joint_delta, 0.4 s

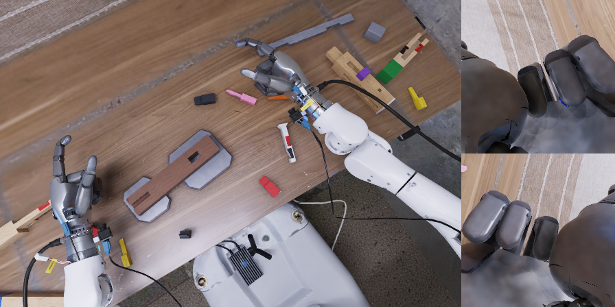R joints -49 -29 -20 -77 39 16 0, 658 -197 160, 55 79 27, -77 36 53, 95, tips -33 -112 240, -38 -219 239, -4 -138 138, 19 -142 130, 32 -145 124. L joints 47 31 23 -74 -37 -16 -3, 657 182 169, 42 -90 13, 83 32 -46, 94, tips -62 117 230, -64 226 227, -18 138 131, 4 142 127, 22 145 123. Camera 386 2 768, 18 -11 -98, -54 -84 0

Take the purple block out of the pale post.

R493414508499464508558454t507478499i513526500
